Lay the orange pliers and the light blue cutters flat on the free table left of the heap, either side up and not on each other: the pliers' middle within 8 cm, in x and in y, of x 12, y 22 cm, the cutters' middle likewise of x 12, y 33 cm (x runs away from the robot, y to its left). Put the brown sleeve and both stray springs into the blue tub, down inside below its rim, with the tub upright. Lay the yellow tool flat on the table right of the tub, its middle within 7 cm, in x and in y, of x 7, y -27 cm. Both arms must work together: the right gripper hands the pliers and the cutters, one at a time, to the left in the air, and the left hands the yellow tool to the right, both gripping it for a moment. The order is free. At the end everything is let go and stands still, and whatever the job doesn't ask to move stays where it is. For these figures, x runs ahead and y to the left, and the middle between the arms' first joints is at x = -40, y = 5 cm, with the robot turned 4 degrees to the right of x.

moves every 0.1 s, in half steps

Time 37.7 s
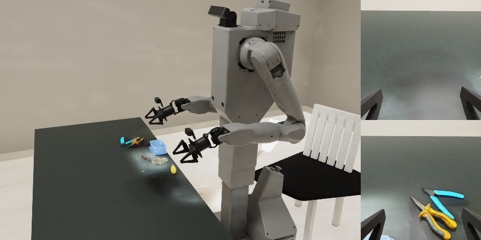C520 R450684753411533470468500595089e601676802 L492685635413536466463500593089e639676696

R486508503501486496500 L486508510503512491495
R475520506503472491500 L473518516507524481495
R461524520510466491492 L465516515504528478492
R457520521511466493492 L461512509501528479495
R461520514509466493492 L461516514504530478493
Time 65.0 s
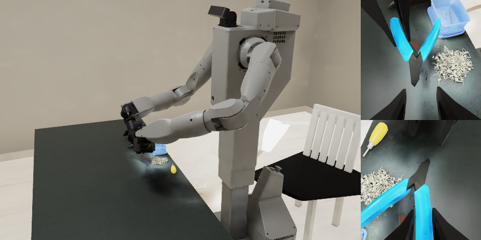C520 R444701695534570437412501453021e502666805 L453695676494566575600500508034e552625598

R504500484 L497500490
R503500486499498502490 L497500490
R503500486 L497500490503500499500
R501500492 L499498496e503510503
R499500496
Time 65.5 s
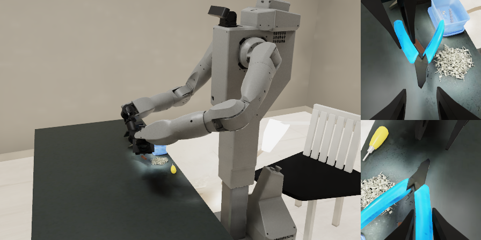C520 R445701692535570438412500452021e502666804 L452695674494564576600500508034e552626598

hold
hold
hold
hold
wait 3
L498516512
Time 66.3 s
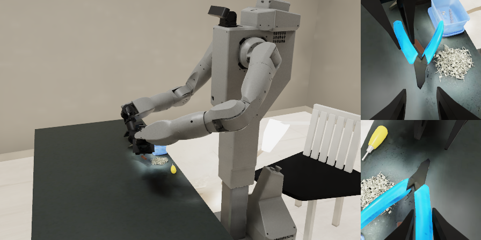C520 R445701692534570438412500452021e502666804 L452695674494564577600500508034e553626599

L497528520
L496532524
L500520519
L499514515
L495512513
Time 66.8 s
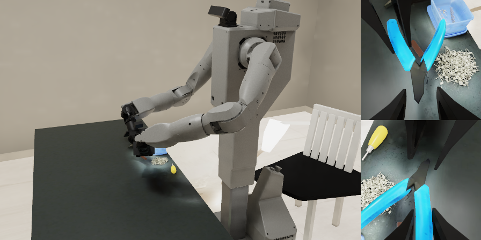C520 R445701692534570438412500452021e502666804 L452700678495564577600499508034e551629601

L496512511
L497512514
L499512515
L497512514
L496512511
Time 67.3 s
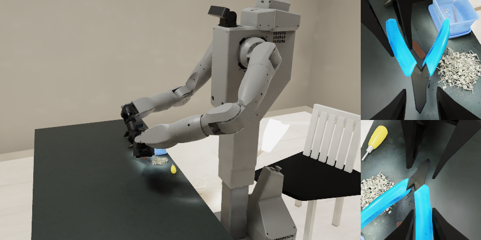C520 R445701692534570438412500452021e502666804 L451703681494564577600499508034e550630603

L497508508
L499506504499500502465
L497502501499500502465
L498502499500498500480
L500502500500498500483
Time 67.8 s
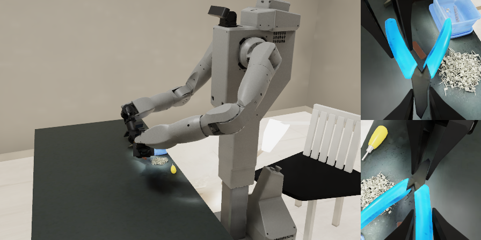C520 R445701692534570438412500452021e502666804 L451704682494564577600500508018e549631603

L500500500500500500483
L498500499500500500483
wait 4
R500500500500500500523
R500500500500500500523
R500500500500500500520
hold
hold
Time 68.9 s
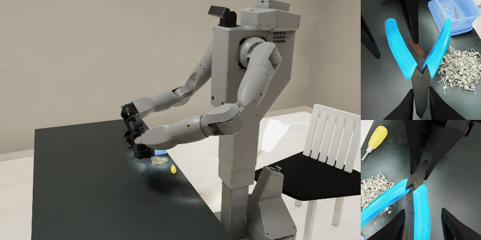C520 R445701692534570438412500452042e501666804 L452705681495565576600499508018e550631603

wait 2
R491480518 L514498479501496503490
R481460536 L531500456502492501490
R480472556502510501500 L544502437500490500490
R479494569502520501500 L546508425498488499490
R496512571502522501507 L545506429498488499490
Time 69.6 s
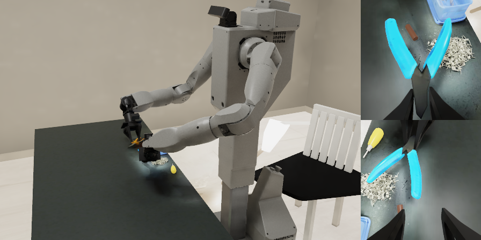C520 R439692699528570434409497458042e501664810 L458705672490565576599500514018e559629597

R513534571503520497507 L543500439500490500490
R514530567501520496507 L542498441500490500490
R507518564501520496500 L542500441500490500490e566494477
R503514563503520499505 L543500439500490500490e565494479
R501516562503520499500 L548508437501488498490
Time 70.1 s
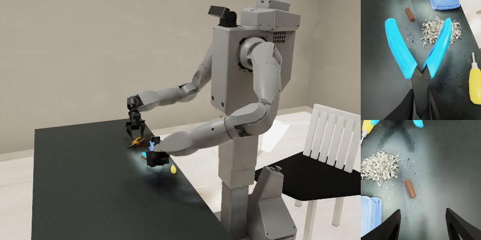C520 R439697716515570430403499477053e513666824 L468703657482564575597501523018e574626590

R506518560501518498505 L554512439499490497490
R509520558501518498500 L548506438500490500490
R508518556503518497505 L545502440500490500490
R506516553503518497500 L543500439500488500490
R505514551501516498505 L541498438500490500490
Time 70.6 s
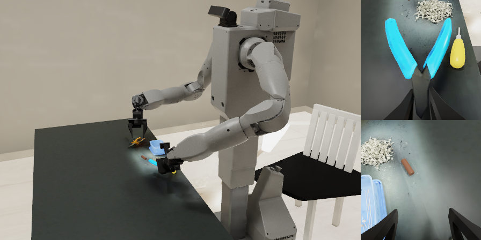C520 R438700729504570429400499494060e522666833 L479705642476564573595500532018e587621586

R506514549501516498500 L543500439500490500490
R507516547501516498500 L543502439500490500490e554484492
R507514545501514498500 L545500440500490500490e556484492
R507514545501514498505 L549504441499490497490
R505514544503514499505 L553508442499490496490
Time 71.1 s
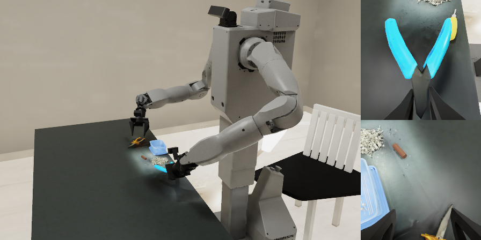C520 R438702740494570429400499508065e531666839 L488705628470564570592500540018e599616583

R507512541501512498505 L547504440501490498490
R507512539501512498500 L545502440500488500490
R505512538501512498500 L544504437500488500490
R506512536501512498500 L546504436498490499490
R505512534501512498500 L545516440498490499490
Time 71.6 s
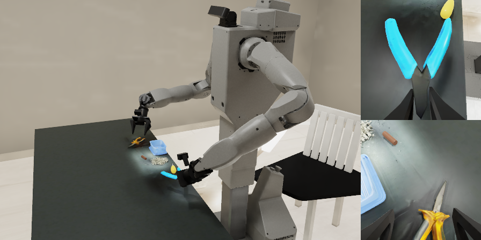C520 R437703748487570430402499518068e537666843 L497705615464564568588500547018e608611582

R506510532501510498500 L542524441500490500490
R506510530501510498505 L533542456
R504510529501510498505 L525558471
R506510525501510498500 L512550491
R506510524501508498500 L503536503
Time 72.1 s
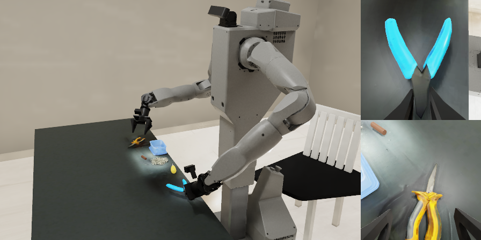C520 R437705756480570432404499528072e543665845 L505715605461564566586499551018e610612583

R507510522501508498500 L500526506e495524507
R505508523501508498500 L499524502e497524508
R504508518500506500500 L504518501501500498516
R505508517500506500500 L515518505499502496516
R505508517499506497505 L508506503499502497514
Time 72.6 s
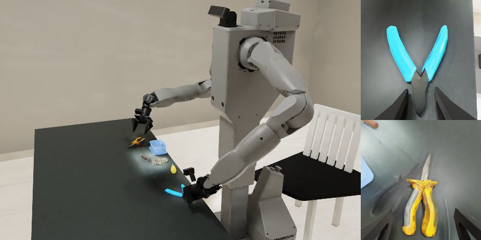C520 R437706761476570433406499534073e547665846 L503718606461564566586500551030e609615584

R505506515499506497505 L504504499
R503506514 L507480492
R505506510 L510464489
R504504508500502500500 L512456485
R502504507 L504470482
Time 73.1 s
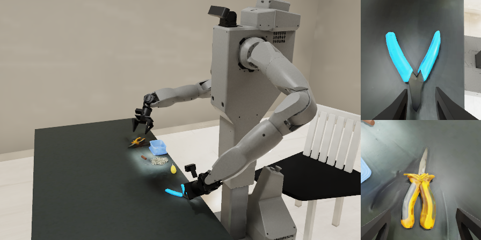C520 R437707764474570434407500537076e549665846 L505713605462564567586499550031e611612583

R502504505 L505476487
R504502501 L505478493
R503502503 L506478496
R503504503501502498500 L505482493
R502502505 L505484491
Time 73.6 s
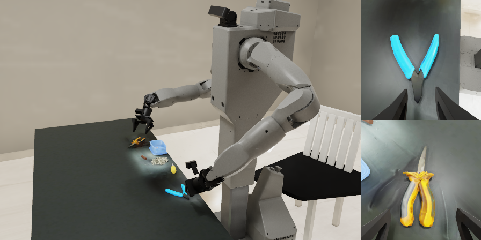C520 R437707764474570434407500537076e550665846 L506708603462564566586499550031e613609582

L503484492
R501500503 L502482494
L502482494
L502488494
L502496494
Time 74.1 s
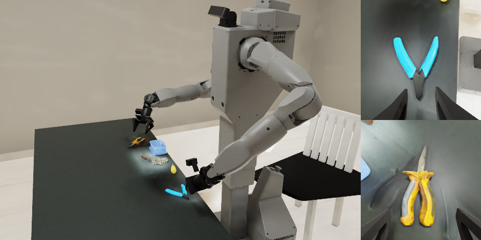C520 R437708765474570434407500537076e550666846 L506705602462564566586499550031e614607582

hold
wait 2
R499518485500506500500
R496534469500512500500
R500542466498510499500
R503544474
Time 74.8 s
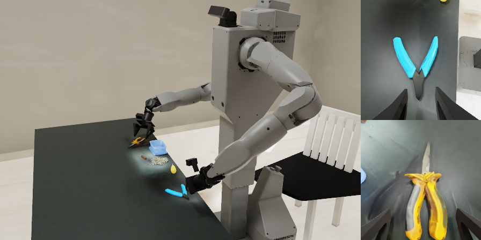C520 R438713760471571435410501543076e552669842 L506705602462564566587499550031e614607582

R494530492
R491520501
R494516500
R496520499
R497514497500500500460
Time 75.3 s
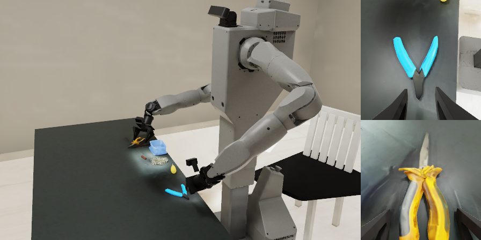C520 R437719760470570435410501543069e552670840 L506705602462564566586499550031e614607582

R497508497500502500460
R497508501502502501460
R497508501502500501460
R497506501502500501460
R499508502502500501460
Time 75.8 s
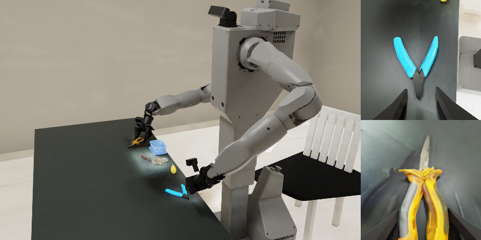C520 R437719760470570435410501543055e552670840 L506705602462564566586499550031e614607582

R499478502
R499448502
R498426499
R494412498
R498446499
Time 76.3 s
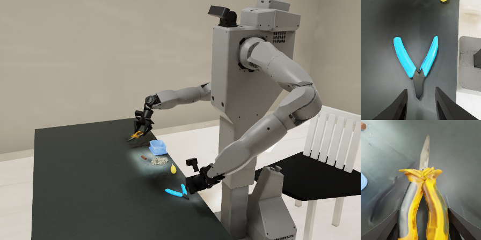C520 R437708760469571437410500544055e551669842 L506705602462564566586499550031e614607582

R501476496
R501492496
R501494496
R501494496
R501494496
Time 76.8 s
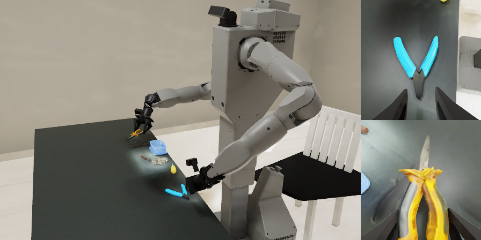C520 R437706760469571437410501544055e551668843 L506705602462564566586499550031e614607582

R499496497
R501496498
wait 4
R502494475500492500490 L484494522
R505488451500484500490 L467490544500504500500
R504484436499480502490 L456486557501508503500
R494480440501480504490 L450486563501508503500
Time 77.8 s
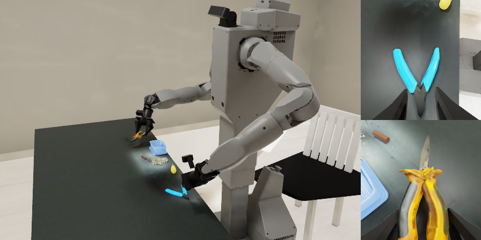C520 R440705749478570432406502533055e546668841 L501703609464565567587499548031e611609582

R491484448501482503490 L452488563501506503500
R494486447501482503490 L455488560501506503500
R494488447501482503490 L454486558501508503500
R495490447501482503490 L452486557499508502500
R493490449499482502490 L451484559499508502500
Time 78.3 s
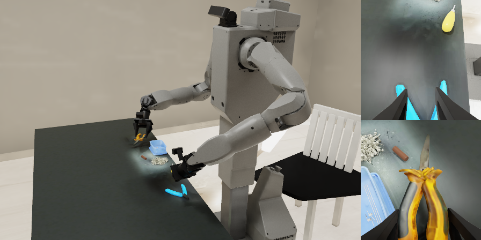C520 R442703735490570430401502516055e535668837 L491701622467565569590499544031e604614583

R493492449499484502490 L452484562501508503500
R493494449501484503490 L455486560502506501500e468536512
R495494447501484503490 L455488560500506500500e466536513
R495492447499484502490 L459494566502508501500
R495494449499484502490 L469504568501508498500
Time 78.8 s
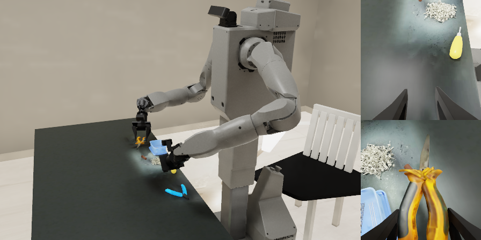C520 R443702722501571429400501500055e526668831 L480697636470564571592499539031e595620585

R494494451499486502490 L458490564502508501500
R494494451499486502490 L453484560501508503500
R498494453500486500490 L451482559501508503500
R496494452500486500490 L454486558499506502500
R495494454499486502490 L454488556499506502500
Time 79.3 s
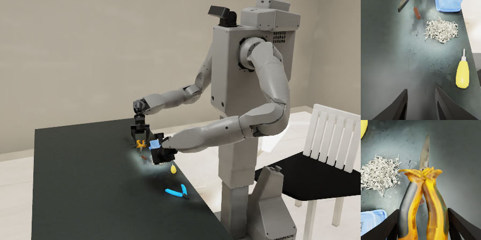C520 R445702711511571430401501486055e518669823 L470694650475564572594499534031e585626589

R495494454499486502490 L454488558499506502500e453532524
R497496456499488502490 L453490560500508500500e452536527
R495494456499488502490 L456494565502508501500
R497496461500488500490 L464504559502506501500
R495494466500490500490 L469506551502506501500
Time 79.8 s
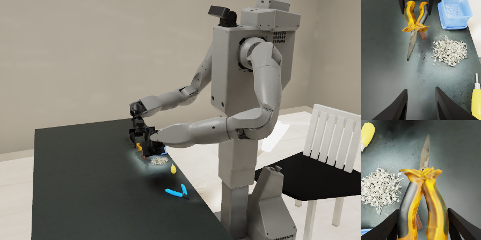C520 R446702701518570431403501475055e512669816 L460692662478564574596500529031e574632594

R494494475501494503490 L474504537
R492496487 L480500520
R495500490500498500490 L486502516500502500500
R498502489500496500490 L486506514
R498500487 L486506516
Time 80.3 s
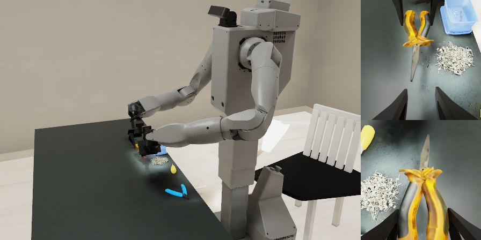C520 R445702697521571432404500471055e509668812 L455693668479564574596499527031e569635597

R498498487500496500490 L488504521500502500500
R498498489 L489504517
R495498490 L489506513497502501500
R494498492500498500490 L490506511
R496500492 L491504514
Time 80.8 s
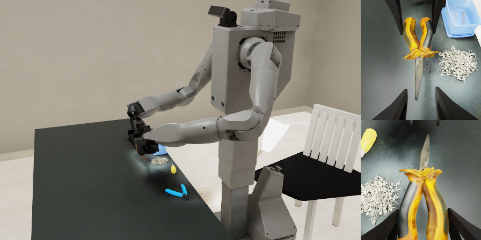C520 R446701695523570433405501469055e508668811 L453694671480564574597500526031e566636599

R496500494 L494502511
R497500497 L497502503
hold
hold
hold
hold
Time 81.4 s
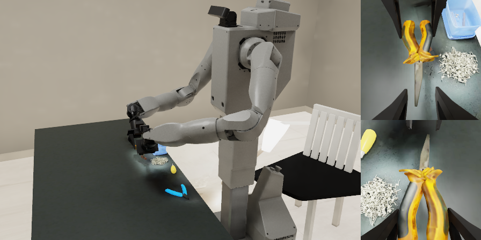C520 R445701695523570433405501468055e507668810 L453694672480564574597500526031e565636599

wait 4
L495514509502502501500
L489524517
L491528520
L495514515
L497510514
